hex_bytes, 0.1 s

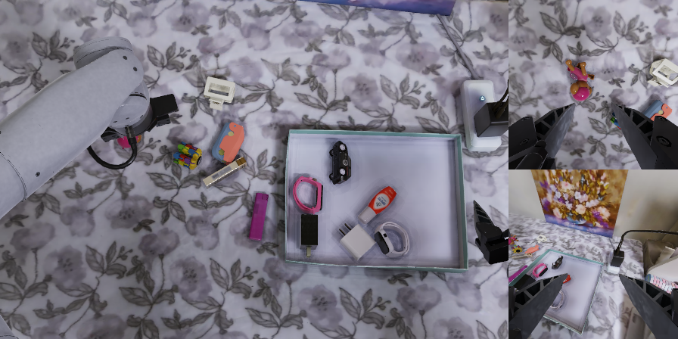R 347 885 254, -20 56 80, 97 -2 26, 78. L -188 1021 406, -4 99 13, 95 0 30, 56. Camera 1091, 0 95 32, 100 0 0

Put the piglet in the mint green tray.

8008008008008008000008147E08098047FD7ED469
